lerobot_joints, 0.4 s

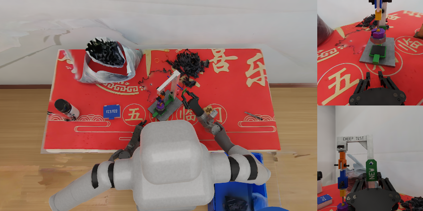R joints -9 36 -35 -86 37 -59 18, 378 -116 220, 64 58 51, 66 -75 1, 29. L joints 29 50 42 -116 -20 -11 20, 280 96 45, 81 -49 -33, -52 -86 0, 22. Camera 0 44 1200, 32 -1 -95, -5 -100 0
{"right_j1.pos": -8.5, "right_j2.pos": 35.7, "right_j3.pos": -34.5, "right_j4.pos": -86.5, "right_j5.pos": 36.9, "right_j6.pos": -58.7, "right_j7.pos": 18.1, "right_grip.pos": 40, "left_j1.pos": 29.1, "left_j2.pos": 49.8, "left_j3.pos": 41.8, "left_j4.pos": -115.5, "left_j5.pos": -19.6, "left_j6.pos": -11.0, "left_j7.pos": 20.0, "left_grip.pos": 31}

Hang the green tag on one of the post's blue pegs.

{"right_j1.pos": -8.4, "right_j2.pos": 31.1, "right_j3.pos": -31.0, "right_j4.pos": -85.1, "right_j5.pos": 35.9, "right_j6.pos": -55.8, "right_j7.pos": 21.7, "right_grip.pos": 0, "left_j1.pos": 29.1, "left_j2.pos": 49.8, "left_j3.pos": 41.8, "left_j4.pos": -115.5, "left_j5.pos": -19.6, "left_j6.pos": -11.0, "left_j7.pos": 20.0, "left_grip.pos": 31}
